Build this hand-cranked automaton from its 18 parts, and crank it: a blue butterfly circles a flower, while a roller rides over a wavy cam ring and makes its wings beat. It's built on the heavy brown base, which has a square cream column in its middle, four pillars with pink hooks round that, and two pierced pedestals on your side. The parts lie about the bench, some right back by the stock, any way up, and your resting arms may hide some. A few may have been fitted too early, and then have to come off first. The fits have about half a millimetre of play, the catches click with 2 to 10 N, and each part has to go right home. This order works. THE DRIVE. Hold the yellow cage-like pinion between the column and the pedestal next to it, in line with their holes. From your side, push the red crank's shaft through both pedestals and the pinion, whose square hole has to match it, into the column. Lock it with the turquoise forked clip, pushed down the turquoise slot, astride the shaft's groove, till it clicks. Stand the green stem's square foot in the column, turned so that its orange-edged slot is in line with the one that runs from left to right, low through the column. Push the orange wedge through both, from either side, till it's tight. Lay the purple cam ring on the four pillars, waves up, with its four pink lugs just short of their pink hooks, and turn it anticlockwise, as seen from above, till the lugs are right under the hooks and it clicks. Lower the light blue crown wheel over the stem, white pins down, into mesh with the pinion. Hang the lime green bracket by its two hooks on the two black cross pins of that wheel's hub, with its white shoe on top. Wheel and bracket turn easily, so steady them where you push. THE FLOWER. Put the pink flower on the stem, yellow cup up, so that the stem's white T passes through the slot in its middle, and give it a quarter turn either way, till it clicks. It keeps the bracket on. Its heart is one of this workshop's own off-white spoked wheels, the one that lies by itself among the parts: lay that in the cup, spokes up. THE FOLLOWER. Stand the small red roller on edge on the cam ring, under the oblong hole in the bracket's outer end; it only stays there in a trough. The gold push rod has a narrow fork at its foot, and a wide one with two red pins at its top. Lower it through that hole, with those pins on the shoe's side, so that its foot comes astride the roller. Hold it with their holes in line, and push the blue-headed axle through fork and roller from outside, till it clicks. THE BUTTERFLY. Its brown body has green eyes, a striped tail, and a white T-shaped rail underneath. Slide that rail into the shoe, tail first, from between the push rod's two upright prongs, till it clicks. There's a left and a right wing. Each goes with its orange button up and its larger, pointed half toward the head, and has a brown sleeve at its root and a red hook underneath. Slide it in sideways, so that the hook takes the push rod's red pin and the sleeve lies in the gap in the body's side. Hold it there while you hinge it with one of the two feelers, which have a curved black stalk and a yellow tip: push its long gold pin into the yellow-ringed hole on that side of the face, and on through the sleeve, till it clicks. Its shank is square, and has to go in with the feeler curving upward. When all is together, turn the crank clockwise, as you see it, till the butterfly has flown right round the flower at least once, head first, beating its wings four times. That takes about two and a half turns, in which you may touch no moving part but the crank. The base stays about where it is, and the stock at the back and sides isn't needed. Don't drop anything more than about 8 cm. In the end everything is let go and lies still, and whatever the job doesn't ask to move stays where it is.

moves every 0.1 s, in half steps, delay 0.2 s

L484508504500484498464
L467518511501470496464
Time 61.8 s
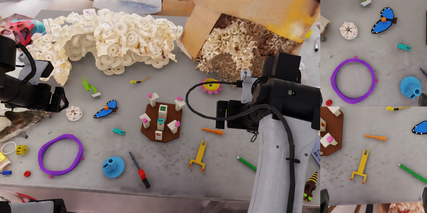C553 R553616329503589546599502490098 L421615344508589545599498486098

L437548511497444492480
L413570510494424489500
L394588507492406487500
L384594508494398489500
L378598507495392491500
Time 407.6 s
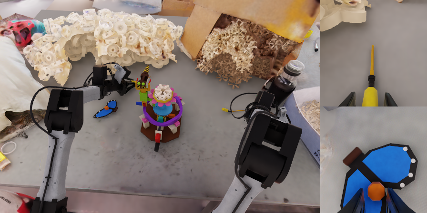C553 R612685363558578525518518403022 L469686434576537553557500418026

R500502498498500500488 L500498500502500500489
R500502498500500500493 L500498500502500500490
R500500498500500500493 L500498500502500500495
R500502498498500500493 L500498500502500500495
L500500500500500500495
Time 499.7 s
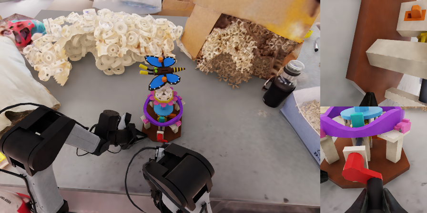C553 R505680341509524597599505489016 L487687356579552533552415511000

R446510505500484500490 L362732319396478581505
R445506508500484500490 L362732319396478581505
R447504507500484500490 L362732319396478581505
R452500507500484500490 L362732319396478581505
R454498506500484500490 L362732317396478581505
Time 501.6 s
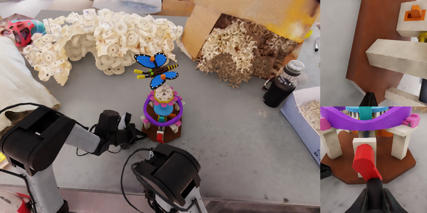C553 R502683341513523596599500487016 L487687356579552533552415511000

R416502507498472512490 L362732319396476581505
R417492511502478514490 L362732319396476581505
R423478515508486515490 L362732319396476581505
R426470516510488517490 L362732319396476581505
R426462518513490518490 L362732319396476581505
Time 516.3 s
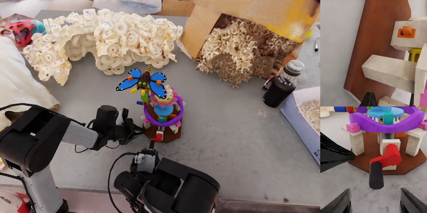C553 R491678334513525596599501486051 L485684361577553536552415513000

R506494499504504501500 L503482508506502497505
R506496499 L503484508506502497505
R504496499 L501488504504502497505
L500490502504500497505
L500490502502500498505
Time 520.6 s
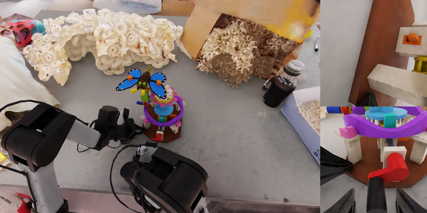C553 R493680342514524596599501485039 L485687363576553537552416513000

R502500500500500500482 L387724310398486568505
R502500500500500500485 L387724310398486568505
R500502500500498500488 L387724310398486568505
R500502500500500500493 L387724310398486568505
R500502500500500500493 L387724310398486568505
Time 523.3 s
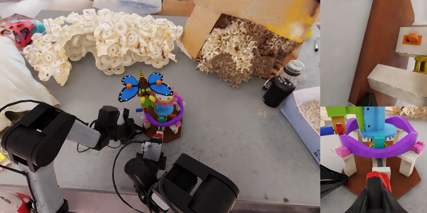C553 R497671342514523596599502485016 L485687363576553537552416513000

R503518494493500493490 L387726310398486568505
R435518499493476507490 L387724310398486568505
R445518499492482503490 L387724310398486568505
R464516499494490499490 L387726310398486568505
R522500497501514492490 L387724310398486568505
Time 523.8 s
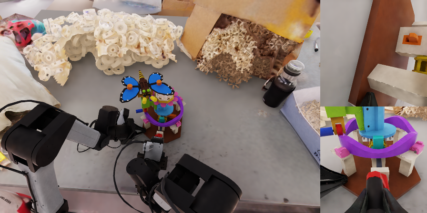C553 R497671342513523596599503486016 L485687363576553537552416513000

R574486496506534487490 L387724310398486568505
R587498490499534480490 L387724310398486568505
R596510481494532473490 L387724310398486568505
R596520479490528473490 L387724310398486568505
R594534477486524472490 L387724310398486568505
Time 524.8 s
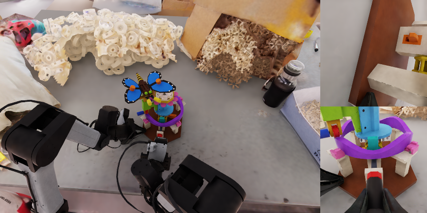C553 R500671341512523597599505486016 L485687363577553537552415513000

R569554476479518467490 L385724310398486568505
R569556476479518465490 L385724310398486568505
R569556476479518465490 L385724310398486568505
R569556476479518465490 L385724310398486568505
R569556476479520465490 L385724310398486568505
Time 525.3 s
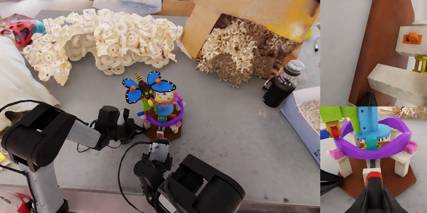C553 R501671341511522597599506487016 L485687363577553537552415513000

R569556476479520465490 L385724310398486568505
R569556476477520465490 L385724310398486568505
R507520493488502486490 L385724310398486568505
R445484508499484506490 L385724310398486568505
R452486507499488504490 L385724310398486568505
R466492505498494500490 L385724310398486568505
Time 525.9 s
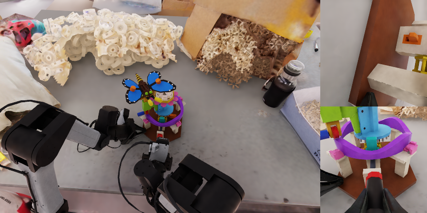C553 R500671342511522597599506487016 L485687363577553537552415513000

R526508496494512487490 L385724310398486568505
R583526487490532471490 L385724310398486568505
R586540482484526470490 L385726310398486568505
R584552476480520468490 L385724310398486568505
R576556477480514472490 L385724310398486568505
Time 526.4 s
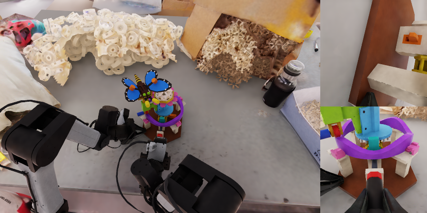C553 R500671342513523597599503486016 L485687363577553537552415513000

R566558479483510476490 L385724310398486568505
R544554484486504484490 L385724310398486568505
R527546488488500489490 L385724310398486568505
R515542492491498493490 L385724310398486568505
R507542493493496495490 L385724310398486568505
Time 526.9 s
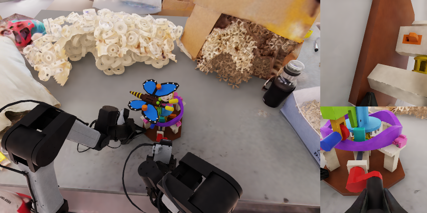C553 R505675341514525596599500485016 L485687363577553537552415513000

R495544497494494497490 L385726310398486568505
R485544496496492499490 L385724310398486568505
R484534498498494500490 L385724310398486568505
R482526500500498500490 L385724310398486568505
R488520502 L385724310398486568505
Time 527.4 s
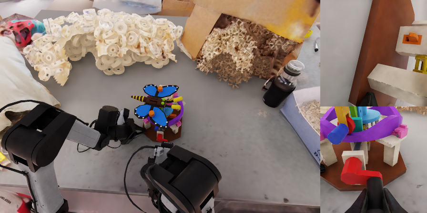C553 R506679341513524596599502486016 L485687363577553537552415513000

R490518503499502496490 L385724310398486568505
R494512503 L385724310398486568505
R494512503 L385724310398486568505
R496510503 L385724310398486568505
R496508503 L385726310398486568505
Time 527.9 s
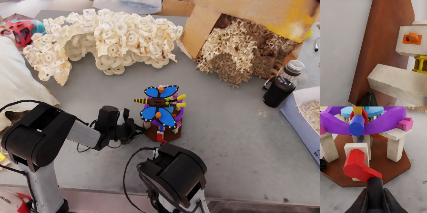C553 R504681341513523596599503486016 L485687363577553537552415513000

R496508503 L385724310398486568505
R498508502 L385724310398486568505
R498508502 L385726310398486568505
R498506502 L385724310398486568505
R498506500 L385724310398486568505
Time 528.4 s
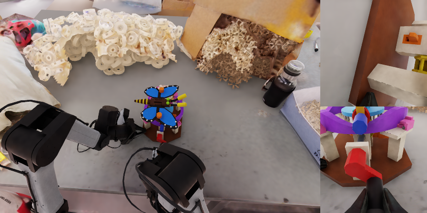C553 R504682341513523596599502486016 L485687363577553537552415513000

R500506500 L385724310398486568505
R500504500 L385724310398486568505
R500504500 L385724310398486568505
L385724310398486568505
L385724310398486568505
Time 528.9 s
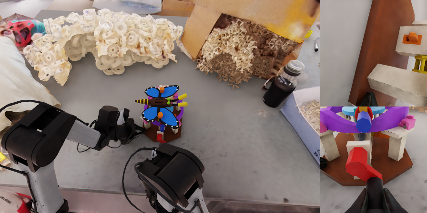C553 R504682341514523596599501486016 L485687363577553537552415513000

L385726310398486568505
L385724310398486568505
L385724310398486568505
L385724310398486568505
L385724310398486568505
R502502500498500500540 L418682358422490549505
R502502500498500500540 L448640404444494530505
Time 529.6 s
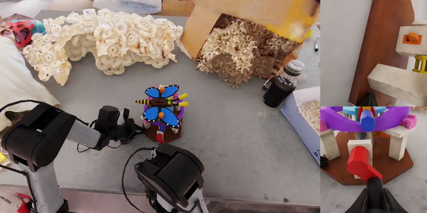C553 R503682341514523596599501486016 L485687363577553537552415513000

R507504489498502500532 L467604434460496520505
R513502478498506500506 L484574460473498512505
R512496452498506498500 L494546475485500506505
R511486432500508498500 L507514491496502501505
R495468434505504505500 L510500499502504498505
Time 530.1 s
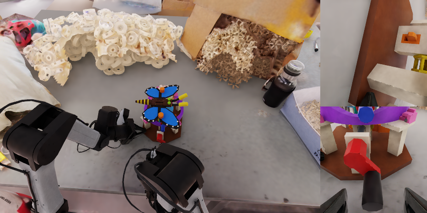C553 R504685340515526595599497486060 L485686363578551537550414512000

R489460449510502511500 L515482508507504493505
R502474469507506509500 L512486500503504495505
R512488482505508505500 L505492493498504500505
R519494491504508501500 L494490483494504503505
R515492494504508501500 L483480476494506503505
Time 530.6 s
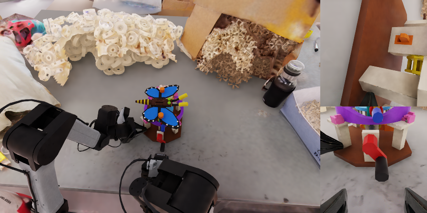C553 R500680330510526596599500490060 L486685364579549537549413509000

R513490494505506503500 L470472470496506503505
R511490494505506503500 L452476462494504503505
R507490495505504503500 L453492464491500505505
R504492497 L459506467489496508505
R500494500 L478518473489498506505
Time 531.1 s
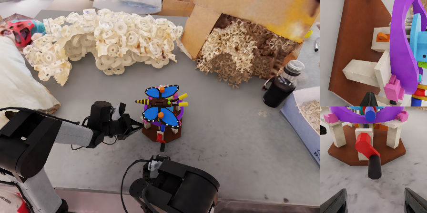C553 R502680329513525596599500487060 L482676363580546538548412505000

R500496500 L486528474487500506505
R498496500 L491530479487500506505
R498496500 L493528481489500506505
R496498501 L494524483490500503505
R498498502 L494524483490500503505
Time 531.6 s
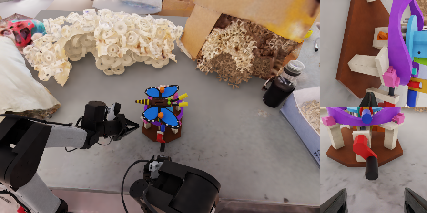C553 R503680329514524596599500485060 L479674361579547539549413506000

L494522485492500503505
L496516488494500503505
L497510494496500503505
L500506498498500500505
L500502500498500500505
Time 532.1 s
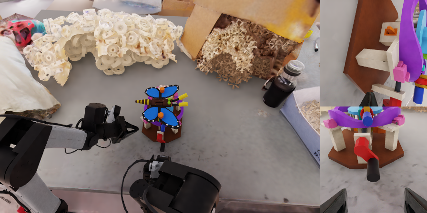C553 R502679329514524596599502486060 L478677359579550537550414509000

L500502502500500500505
L500502502500500500505
L500500502500500500505
L500500502500500500505
L500500502500500500505
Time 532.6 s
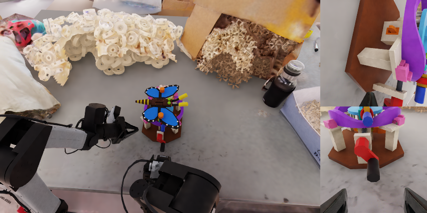C553 R502679329514524596599502486060 L478677359578550536550414510000

L500500502500500500505
L500500502500500500505
L500500502500500500505
L500500502500500500505
L500500502500500500505
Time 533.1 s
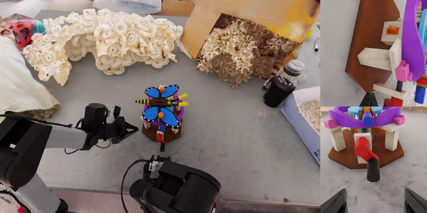C553 R502679329514524596599502486060 L478677359578550536550414510000

L500500502500500500505
L500500500500500500505
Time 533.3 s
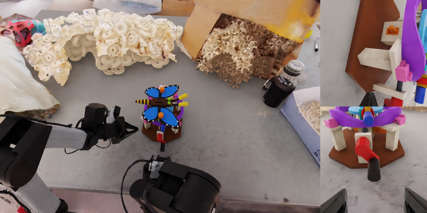C553 R502679329513524596599502486060 L478677359578550536551414510000

done
